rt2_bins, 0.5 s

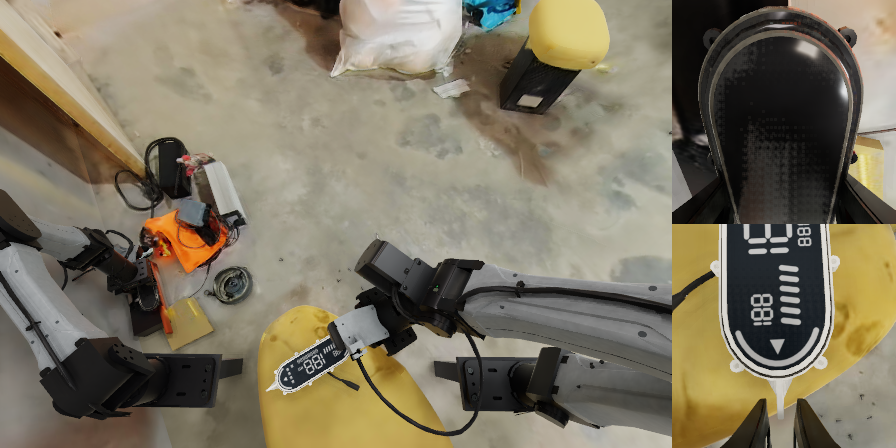R 75 -38 429, -27 47 -84, 88 47 -2, 15. L 218 580 110, -18 -1 -98, 42 -90 -7, 51. Camera 50 2 997, 39 1 -92, 1 -100 0

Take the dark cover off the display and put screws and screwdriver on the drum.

0 122 127 118 129 128 130 231 128 128 128 128 128 128 138
